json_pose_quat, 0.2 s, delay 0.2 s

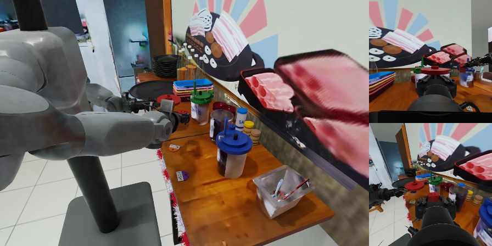R 467 -88 191, 51 79 -35, 84 -55 -2, 48. L 438 93 168, 95 -31 9, -31 -95 0, 10. Camera 266 -771 590, 25 81 -53, 96 -29 -1
{"right": {"position": [0.467, -0.088, 0.191], "rotation": [0.278, -0.727, -0.385, -0.495], "gripper": 0.048}, "left": {"position": [0.438, 0.093, 0.168], "rotation": [0.114, 0.665, -0.106, 0.731], "gripper": 0.010}}

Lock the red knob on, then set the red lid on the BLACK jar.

{"right": {"position": [0.464, -0.019, 0.261], "rotation": [0.371, -0.626, -0.528, -0.438], "gripper": 0.004}, "left": {"position": [0.439, 0.094, 0.168], "rotation": [0.109, 0.667, -0.102, 0.730], "gripper": 0.000}}
